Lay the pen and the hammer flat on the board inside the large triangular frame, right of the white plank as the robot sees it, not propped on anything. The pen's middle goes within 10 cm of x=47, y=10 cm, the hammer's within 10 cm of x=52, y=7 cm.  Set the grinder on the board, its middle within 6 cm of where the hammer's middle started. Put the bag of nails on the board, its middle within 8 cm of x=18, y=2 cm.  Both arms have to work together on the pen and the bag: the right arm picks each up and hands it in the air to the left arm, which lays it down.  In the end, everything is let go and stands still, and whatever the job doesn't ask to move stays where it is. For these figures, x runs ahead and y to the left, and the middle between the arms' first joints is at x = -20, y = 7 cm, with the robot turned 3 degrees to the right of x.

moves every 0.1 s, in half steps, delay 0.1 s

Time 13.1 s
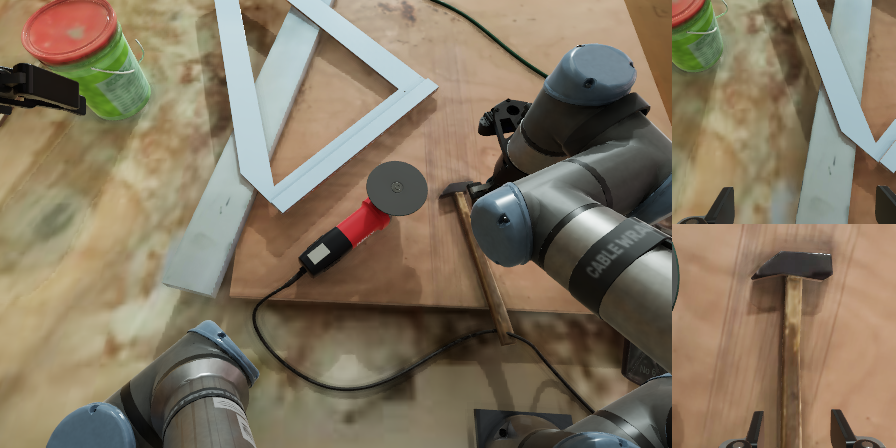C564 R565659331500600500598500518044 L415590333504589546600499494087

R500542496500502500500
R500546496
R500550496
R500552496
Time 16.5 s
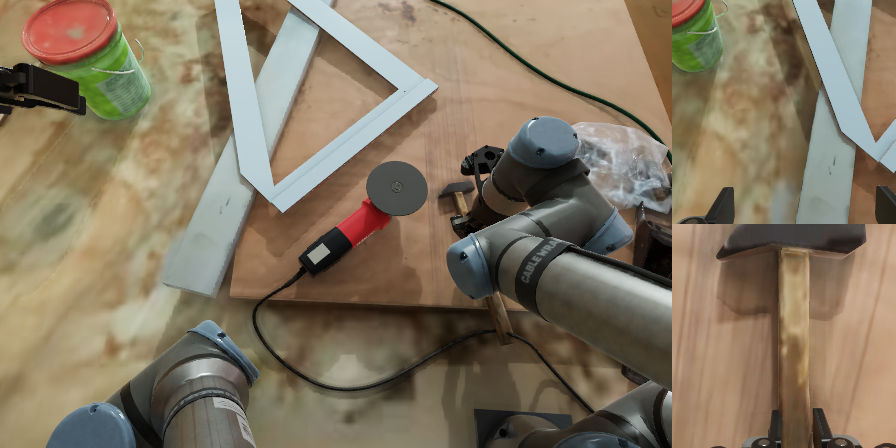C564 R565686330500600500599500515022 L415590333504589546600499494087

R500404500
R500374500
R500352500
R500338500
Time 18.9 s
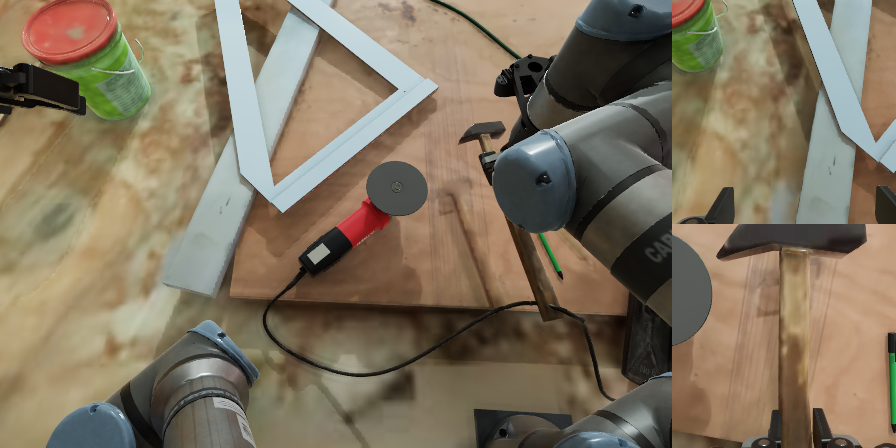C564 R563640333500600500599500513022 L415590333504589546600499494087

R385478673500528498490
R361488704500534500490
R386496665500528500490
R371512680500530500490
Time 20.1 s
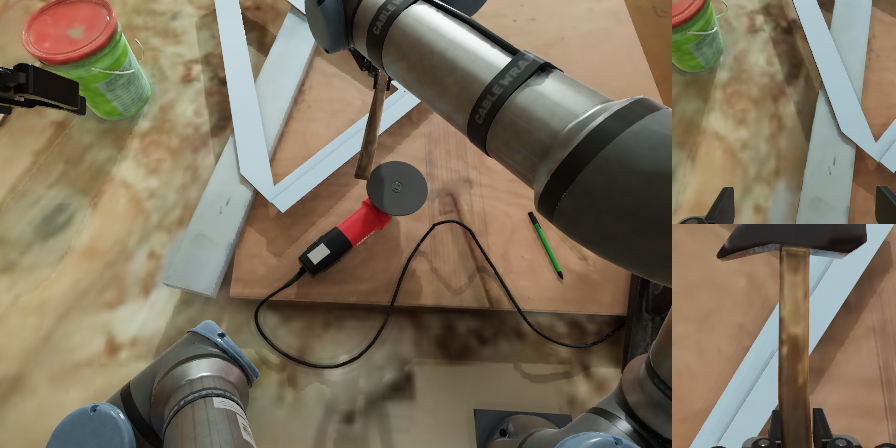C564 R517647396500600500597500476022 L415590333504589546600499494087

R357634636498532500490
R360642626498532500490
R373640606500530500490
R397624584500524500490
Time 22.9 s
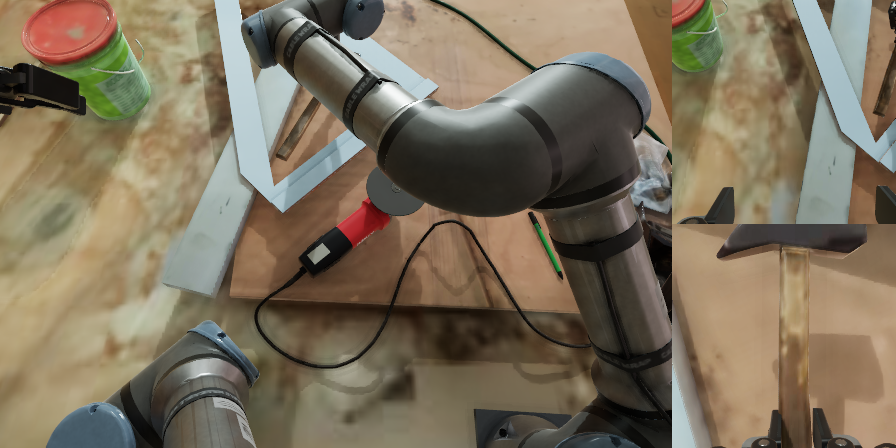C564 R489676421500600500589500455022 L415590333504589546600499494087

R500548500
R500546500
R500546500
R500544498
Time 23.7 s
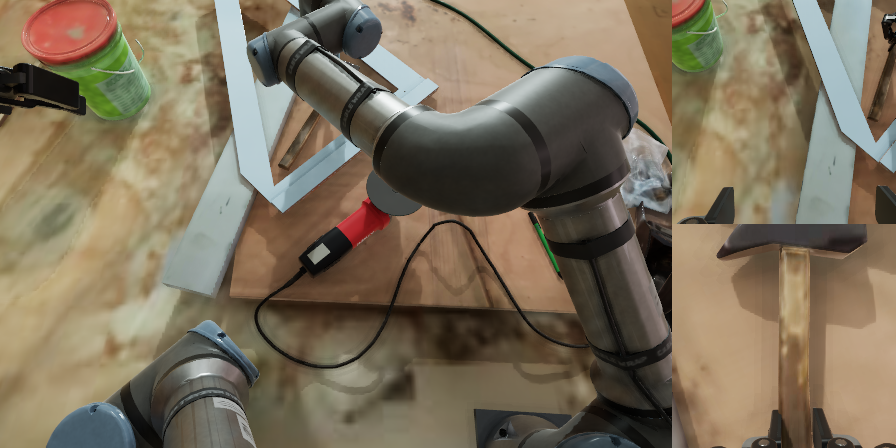C564 R489686421500600500589500455022 L415590333504589546600499494087

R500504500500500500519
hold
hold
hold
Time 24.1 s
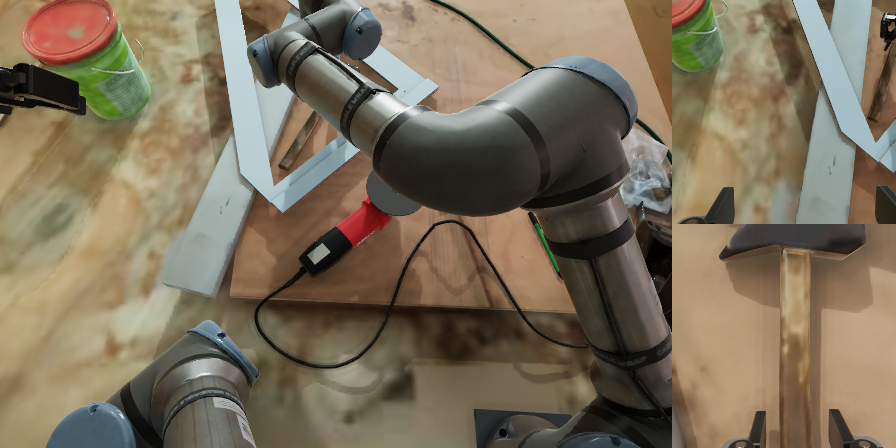C564 R489686421500600500589500455042 L415590333504589546600499494087

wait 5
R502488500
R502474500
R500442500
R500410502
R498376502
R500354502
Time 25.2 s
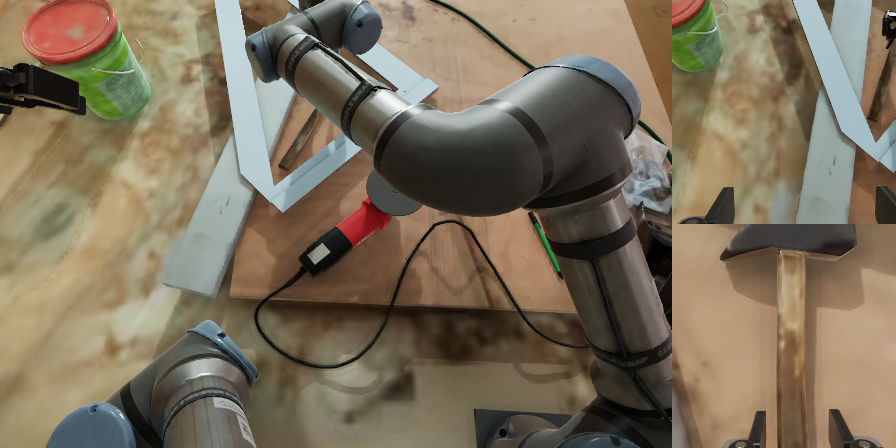C564 R489682421501600500589499455042 L415590333504589546600499494087

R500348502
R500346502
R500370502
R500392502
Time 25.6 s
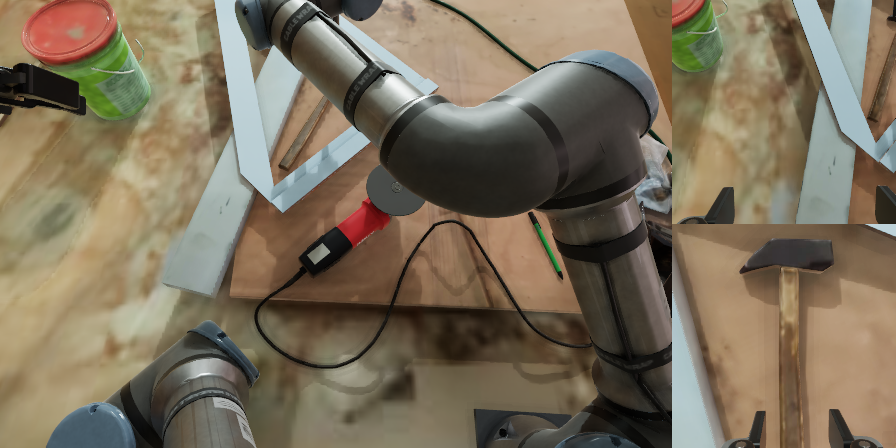C564 R489665421501600500589499455042 L415590333504589546600499494087

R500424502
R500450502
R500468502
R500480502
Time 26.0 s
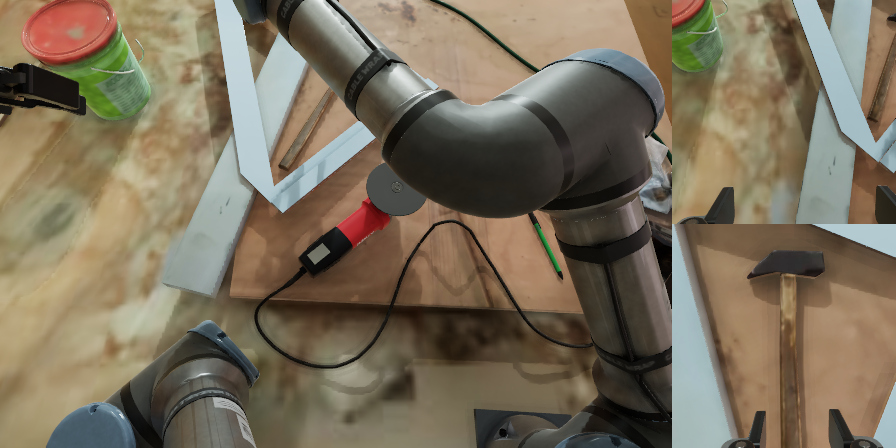C564 R489656421501600500589499455042 L415590333504589546600499494087

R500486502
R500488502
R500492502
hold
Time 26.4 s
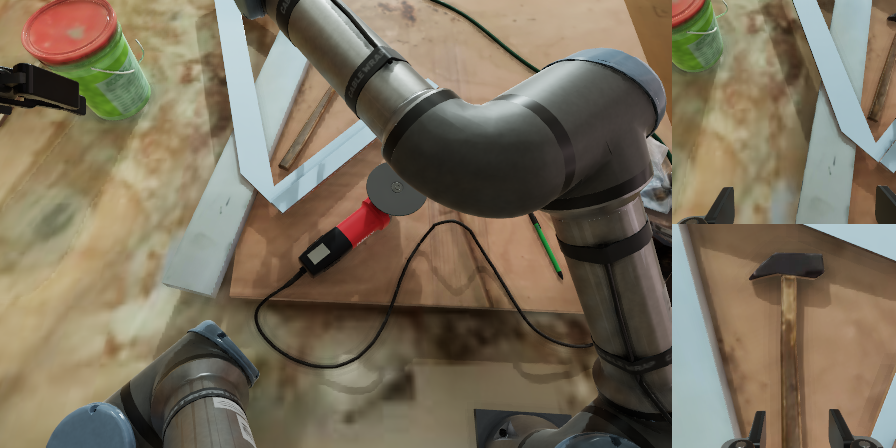C564 R489654421501600500589500455042 L415590333504589546600499494087

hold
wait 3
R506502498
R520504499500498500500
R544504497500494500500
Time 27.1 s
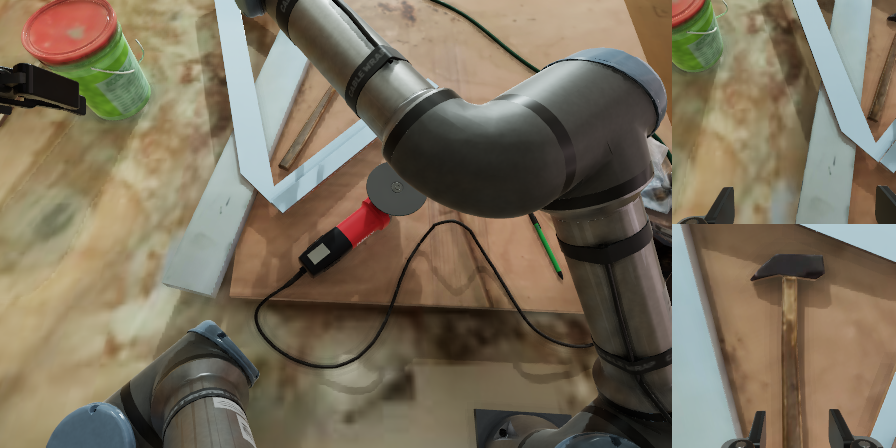C564 R489653421500600500589500455042 L415590333504589546600499494087

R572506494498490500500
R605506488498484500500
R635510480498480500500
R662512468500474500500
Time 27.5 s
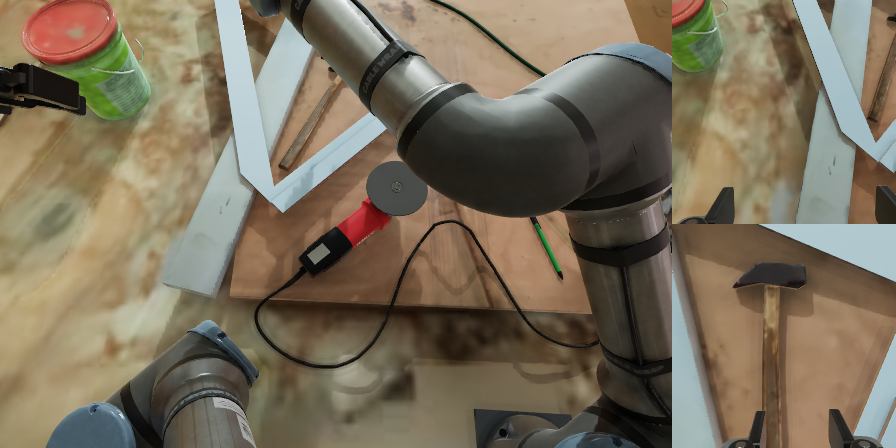C564 R497654421500600500591500459042 L415590333504589546600499494087

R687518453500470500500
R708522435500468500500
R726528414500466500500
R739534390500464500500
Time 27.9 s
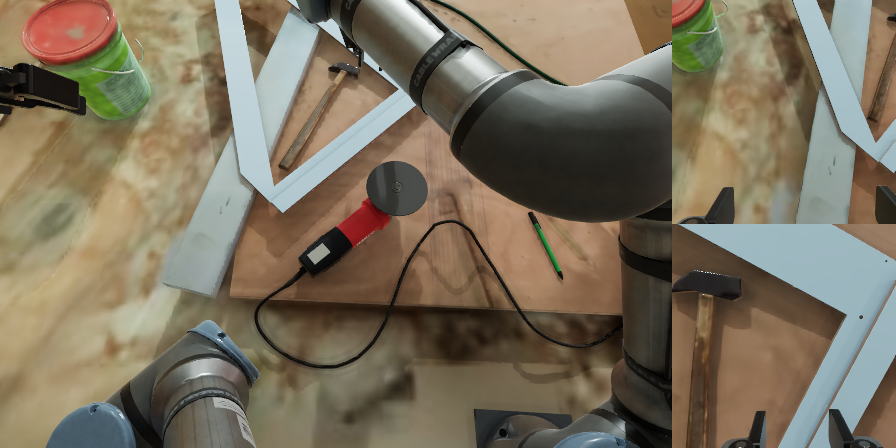C564 R518655416500600500595500470042 L415590333504589546600499494087

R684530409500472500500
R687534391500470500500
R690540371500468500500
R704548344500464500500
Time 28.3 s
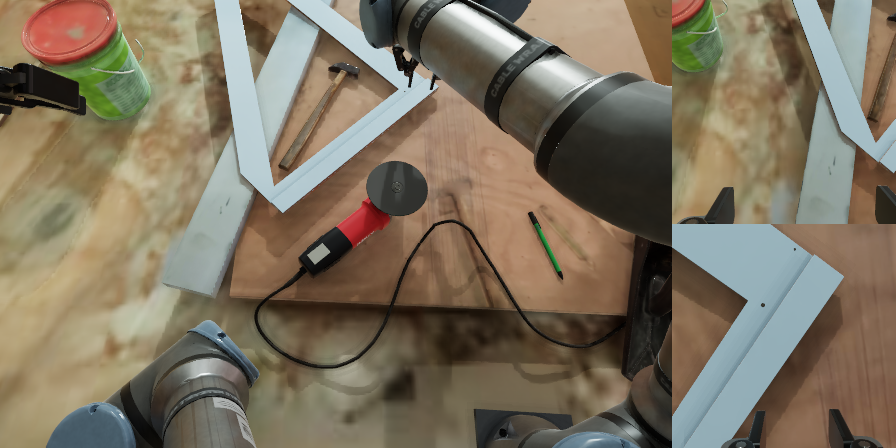C564 R543659404500600500598500483042 L415590333504589546600499494087

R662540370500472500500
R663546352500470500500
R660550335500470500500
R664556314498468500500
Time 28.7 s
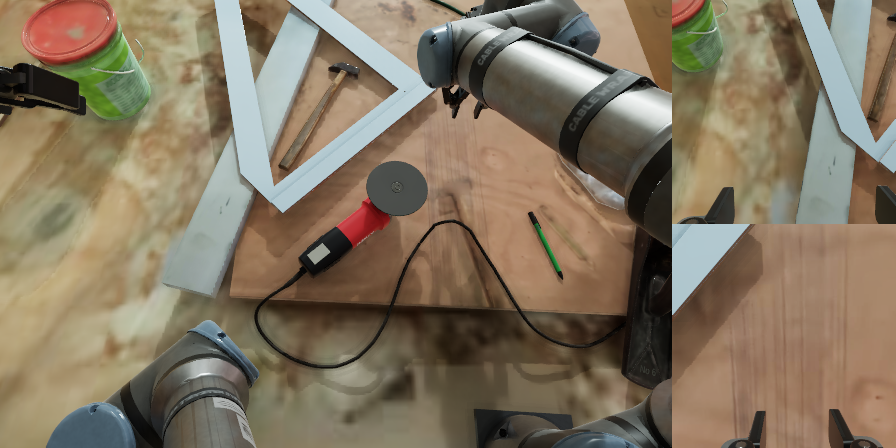C564 R565664388500600500600500496042 L415590333504589546600499494087

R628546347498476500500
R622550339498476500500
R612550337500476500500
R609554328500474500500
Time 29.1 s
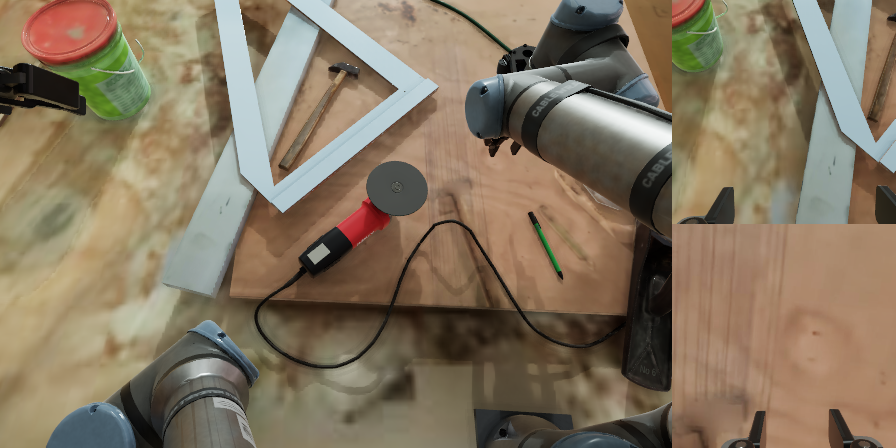C564 R582669368500600500600500507042 L415590333504589546600499494087

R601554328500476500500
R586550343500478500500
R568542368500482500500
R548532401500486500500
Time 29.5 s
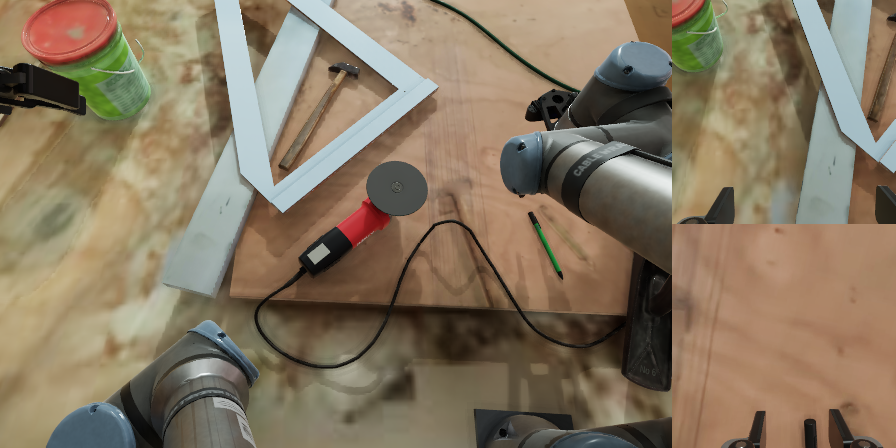C564 R595675348500600500599500517042 L415590333504589546600499494087

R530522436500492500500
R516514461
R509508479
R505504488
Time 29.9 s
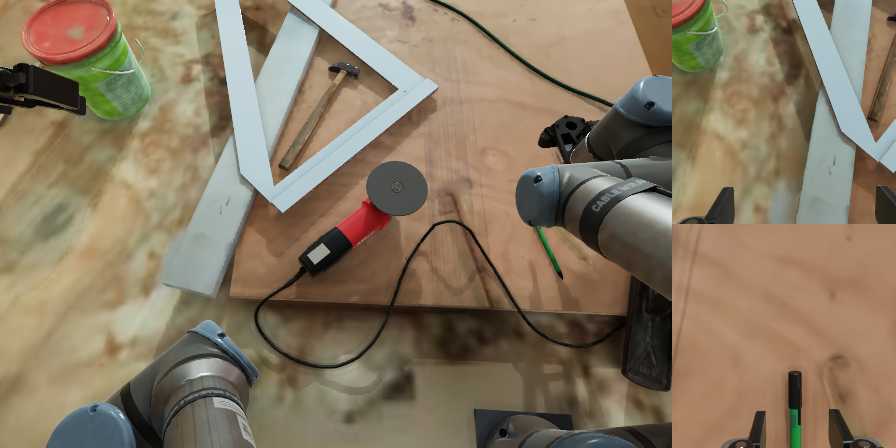C564 R599678339500600500598500522042 L415590333504589546600499494087

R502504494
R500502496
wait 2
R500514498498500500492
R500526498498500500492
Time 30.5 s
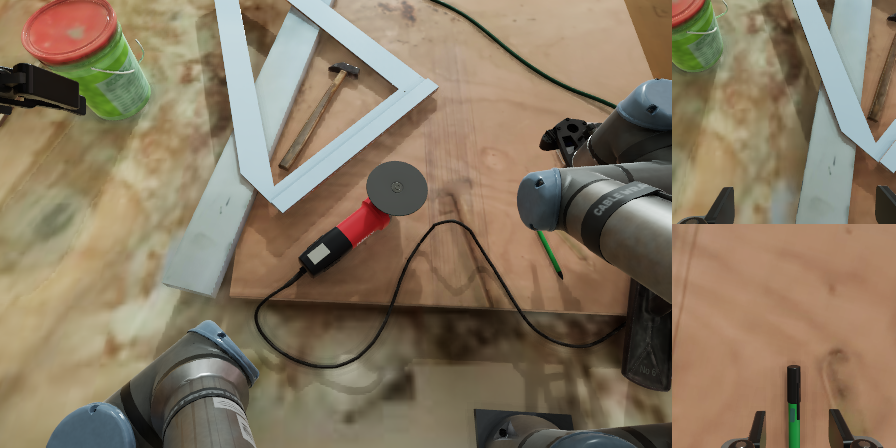C564 R599678338500600500598500522042 L415590333504589546600499494087

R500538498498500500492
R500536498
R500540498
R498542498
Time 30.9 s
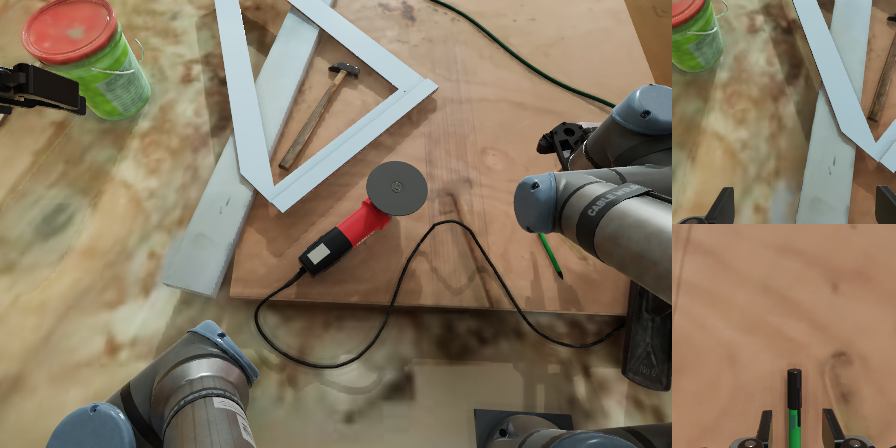C564 R599682338500600500598500522034 L415590333504589546600499494087

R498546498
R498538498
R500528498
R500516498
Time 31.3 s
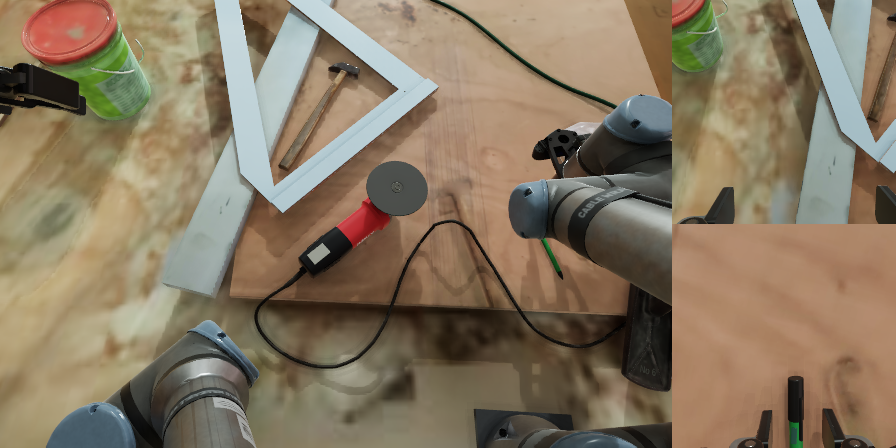C564 R599686338500600500598500522034 L415590333504589546600499494087

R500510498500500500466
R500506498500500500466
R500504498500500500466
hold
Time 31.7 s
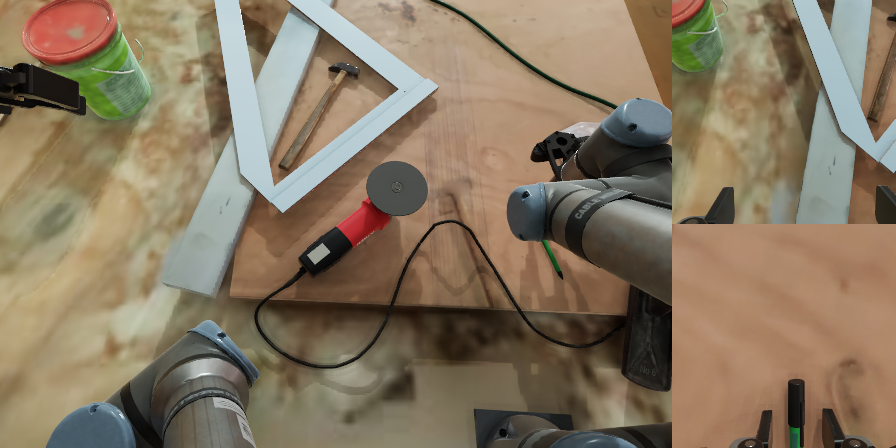C564 R599687338500600500598500522029 L415590333504589546600499494087

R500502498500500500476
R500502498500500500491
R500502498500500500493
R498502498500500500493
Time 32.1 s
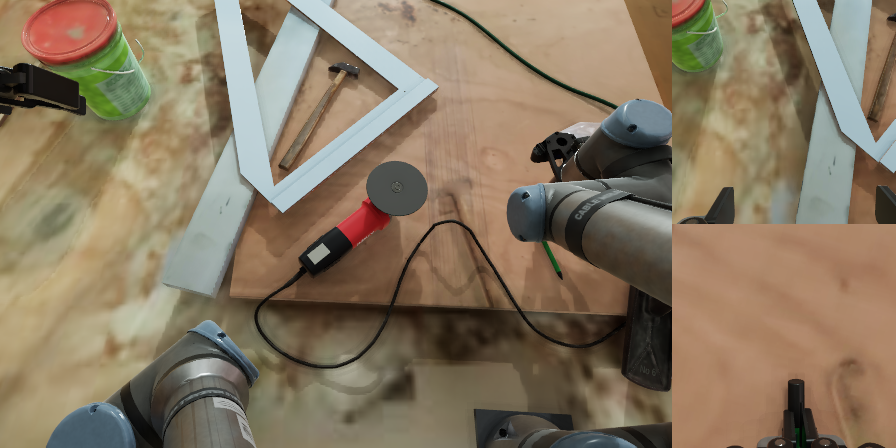C564 R599687338500600500598500522007 L415590333504589546600499494087

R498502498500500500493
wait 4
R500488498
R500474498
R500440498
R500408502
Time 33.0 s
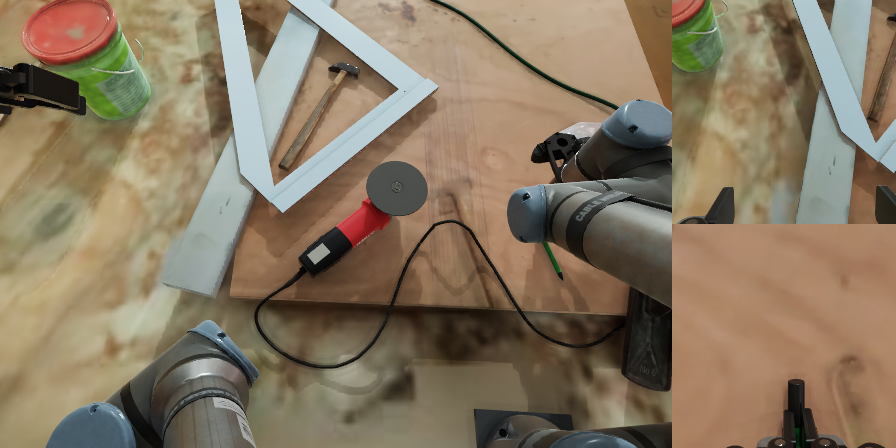C564 R599687338500600500598500522007 L415590333504589546600499494087

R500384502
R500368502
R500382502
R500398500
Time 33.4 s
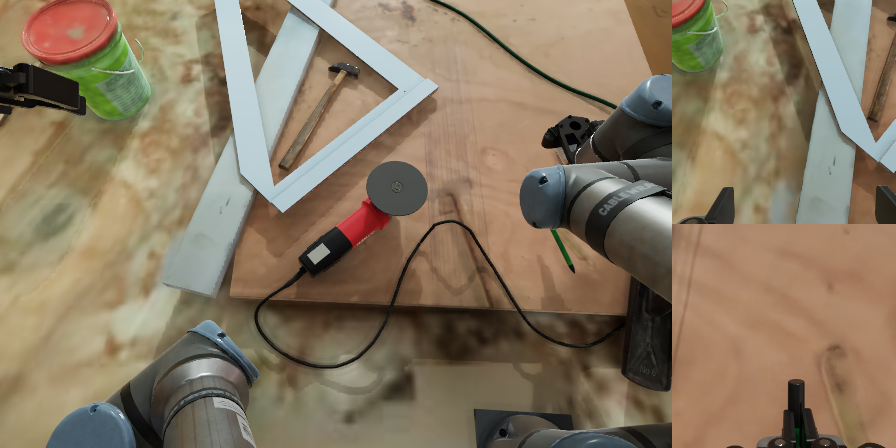C564 R599674338500600500598500522007 L415590333504589546600499494087

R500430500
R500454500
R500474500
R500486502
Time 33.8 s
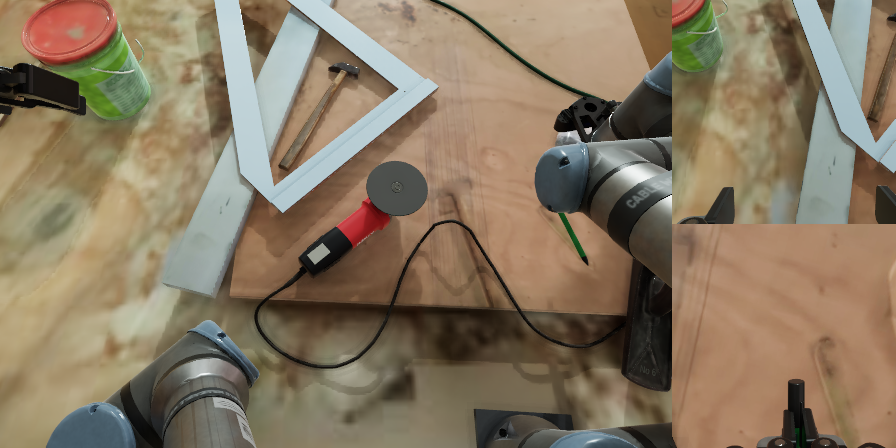C564 R599665338500600500598500522007 L415590333504589546600499494087

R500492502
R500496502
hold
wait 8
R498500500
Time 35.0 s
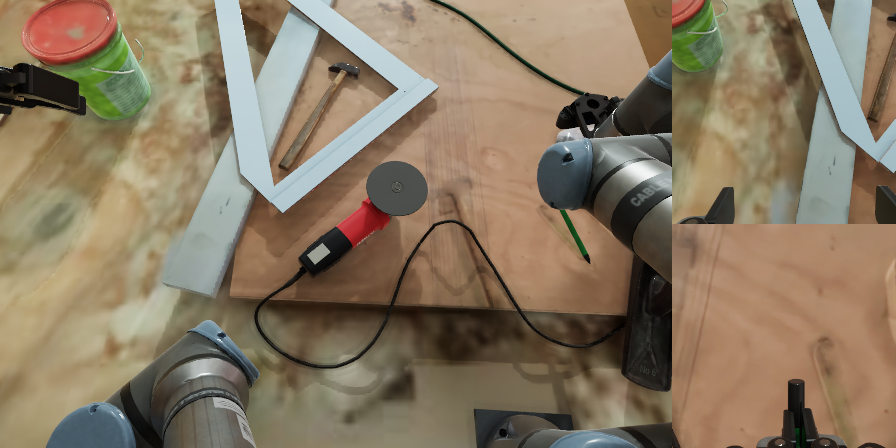C564 R599664338500600500598500522007 L415590333504589546600499494087

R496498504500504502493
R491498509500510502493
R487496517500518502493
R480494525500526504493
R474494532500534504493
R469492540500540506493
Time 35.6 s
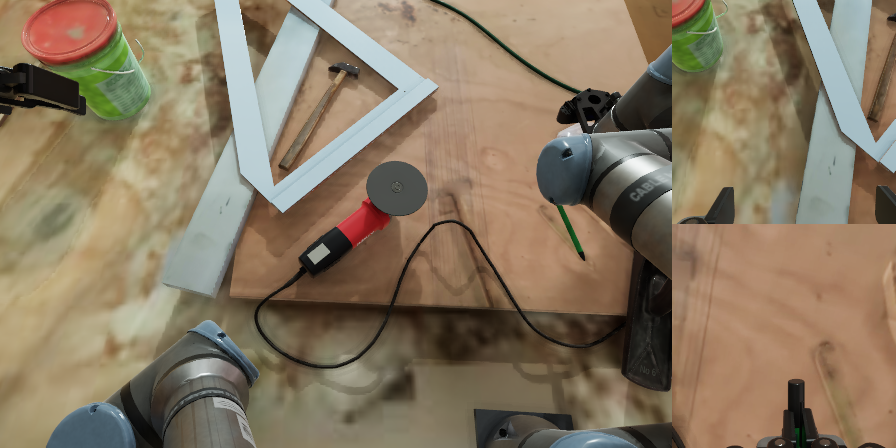C564 R598663340499600501599501515007 L415590333504589546600499494087

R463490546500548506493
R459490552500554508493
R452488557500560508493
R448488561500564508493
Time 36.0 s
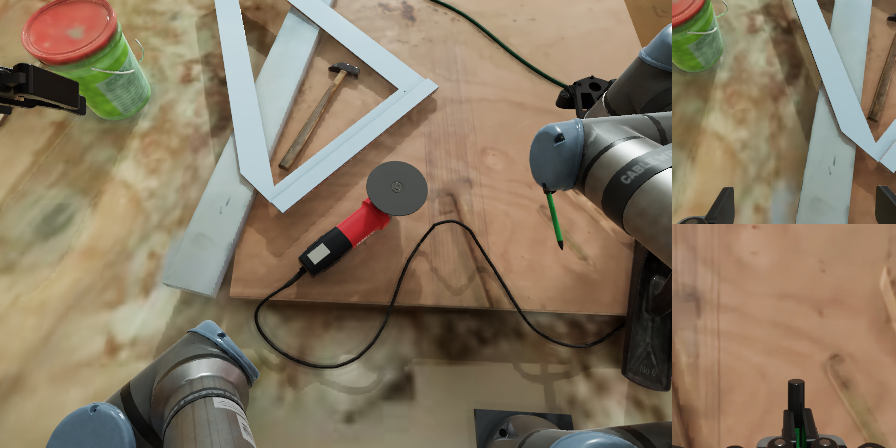C564 R594661345497600501600503496007 L415590333504589546600499494087

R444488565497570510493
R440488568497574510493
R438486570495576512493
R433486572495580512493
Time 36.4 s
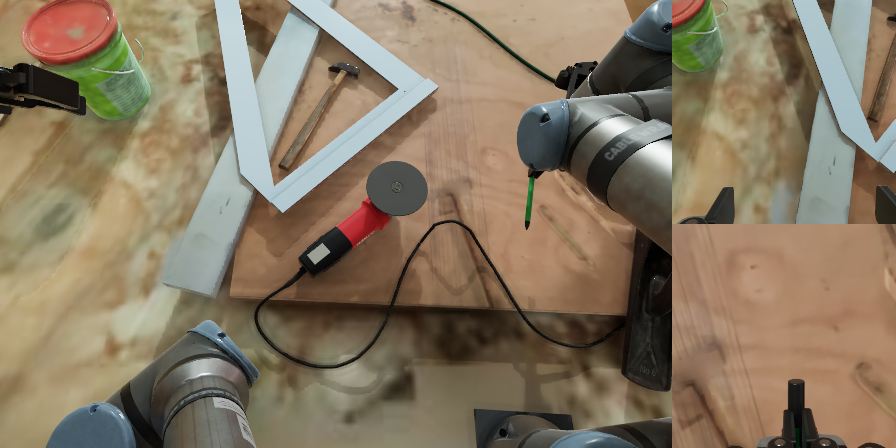C564 R588660353493600502595507468007 L415590333504589546600499494087

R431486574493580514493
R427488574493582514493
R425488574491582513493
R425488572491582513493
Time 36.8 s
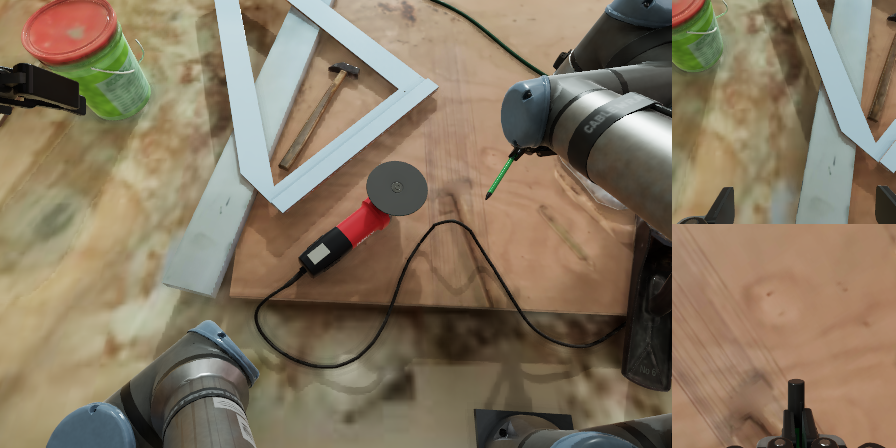C564 R580658362489599503578511439007 L415590333504589546600499494087

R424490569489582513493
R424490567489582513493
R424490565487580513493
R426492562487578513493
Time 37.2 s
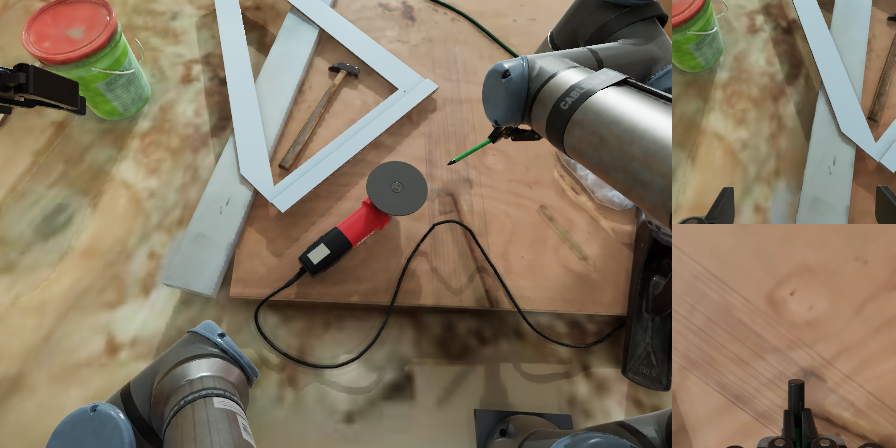C564 R571656370484599504552512415007 L415590333504589546600499494087

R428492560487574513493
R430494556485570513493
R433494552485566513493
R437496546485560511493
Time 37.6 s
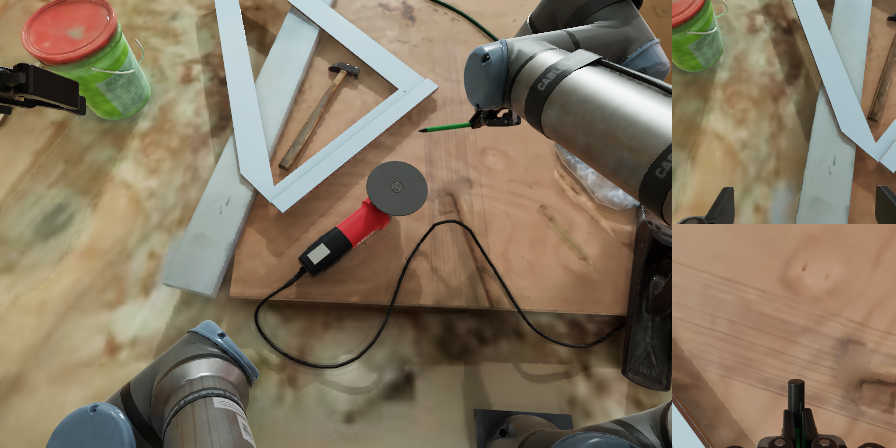C564 R563654377480598505523509403007 L415590333504589546600499494087

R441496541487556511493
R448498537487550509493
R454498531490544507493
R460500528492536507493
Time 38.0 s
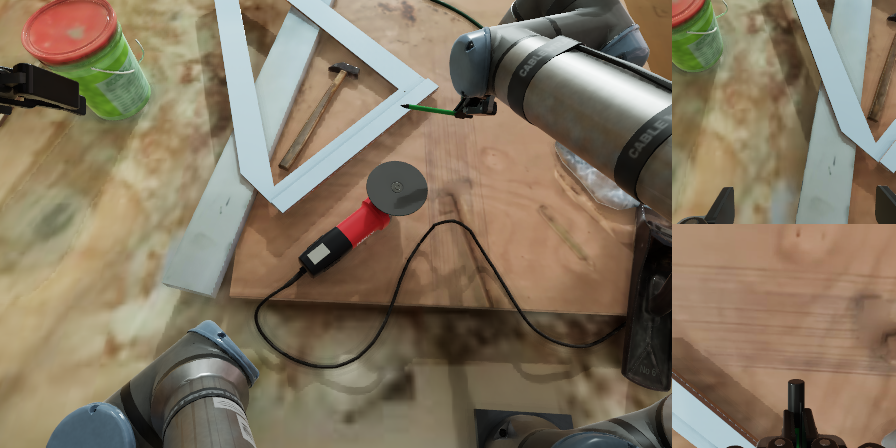C564 R556654383477597504498504400007 L415590333504589546600499494087

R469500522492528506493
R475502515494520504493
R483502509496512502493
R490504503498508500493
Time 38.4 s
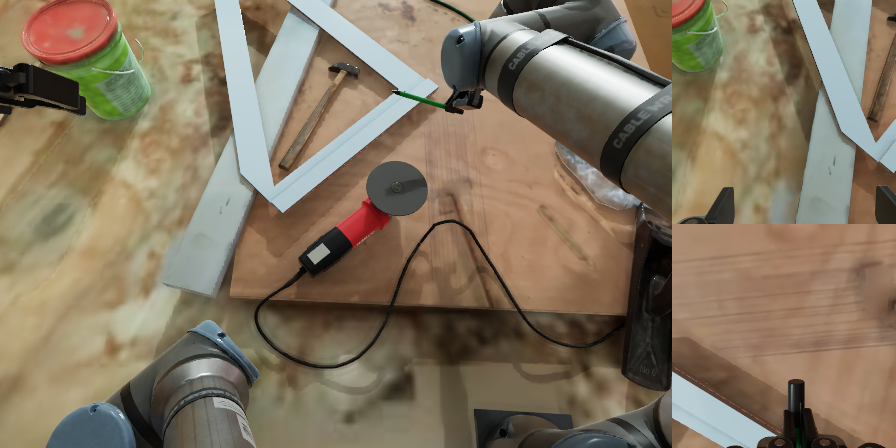C564 R552653385475597505486501401007 L415590333504589546600499494087

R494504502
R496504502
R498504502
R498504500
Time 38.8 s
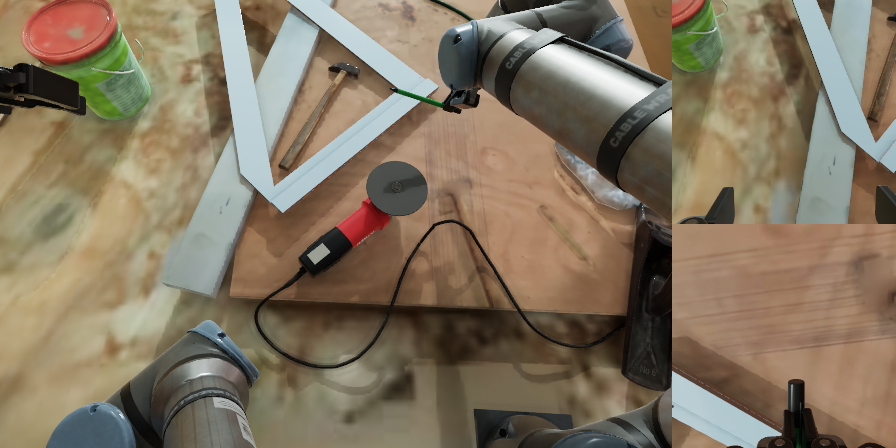C564 R551653386475597505483500401007 L415590333504589546600499494087

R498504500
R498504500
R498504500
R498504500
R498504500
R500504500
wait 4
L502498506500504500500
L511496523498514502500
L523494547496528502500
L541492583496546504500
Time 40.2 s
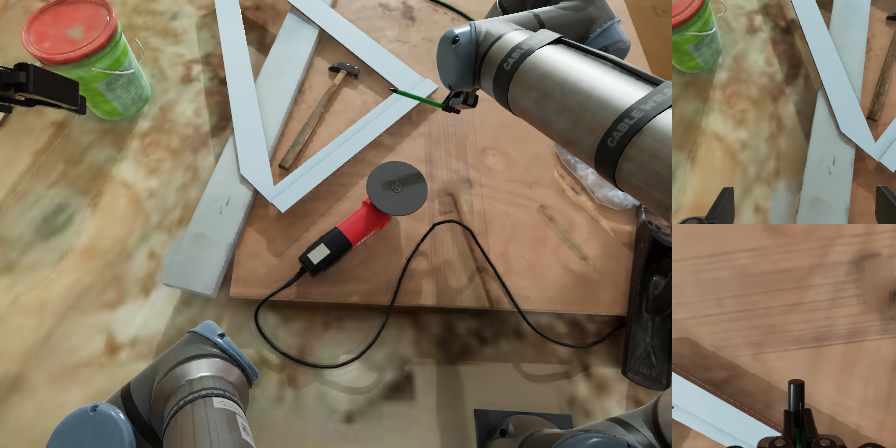C564 R551654386475597505483500401007 L415590333504589546600499492087

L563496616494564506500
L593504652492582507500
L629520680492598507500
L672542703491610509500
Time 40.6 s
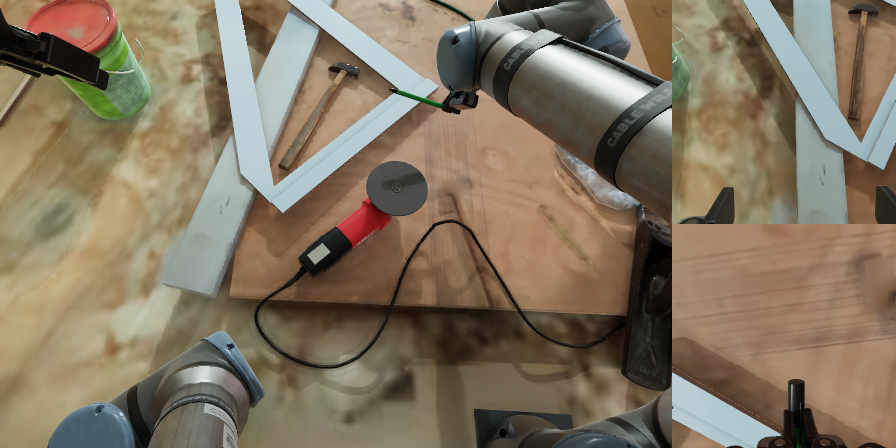C564 R551654386475597505483500401007 L422589346513590541595500469087

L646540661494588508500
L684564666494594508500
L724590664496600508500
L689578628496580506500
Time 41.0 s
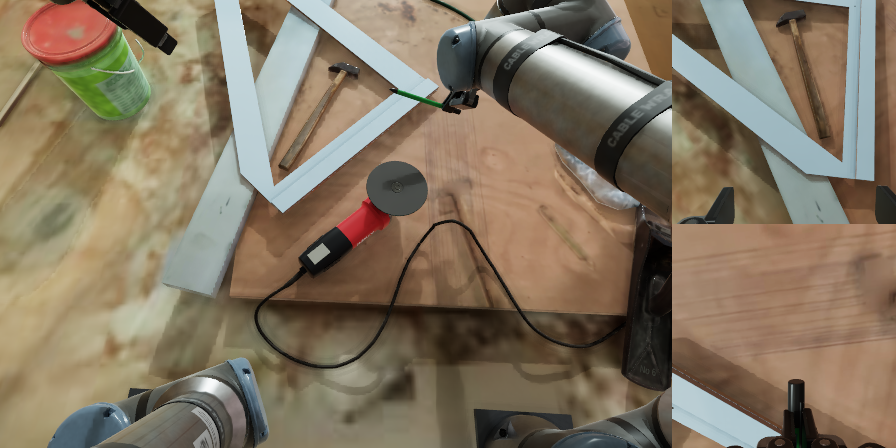C564 R551654386475597505483500401007 L440594368525592530575501433087

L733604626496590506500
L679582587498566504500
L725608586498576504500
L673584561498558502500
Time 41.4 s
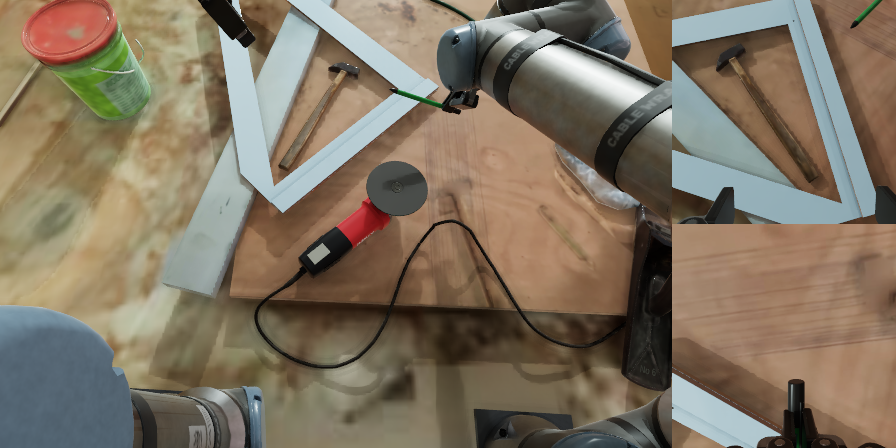C564 R551654386475597505483500401007 L465605383532593518547501412087

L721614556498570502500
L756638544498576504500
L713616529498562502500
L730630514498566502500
